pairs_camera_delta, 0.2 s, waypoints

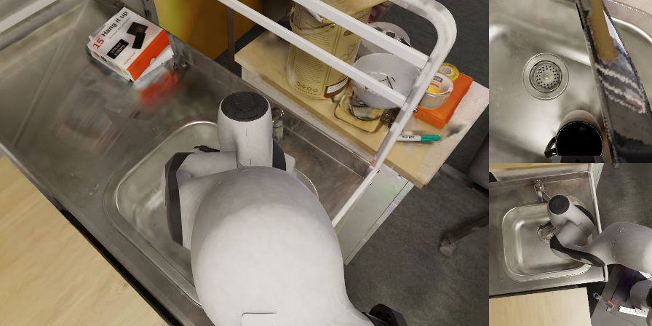R 2 59 800, 1 51 86, 94 29 -18, 0. Camera 837, -1 -51 -86

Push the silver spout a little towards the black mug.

position x=+6 y=+3 z=-1 rotation rx=-0.1 ry=-0.1 rz=+0.0
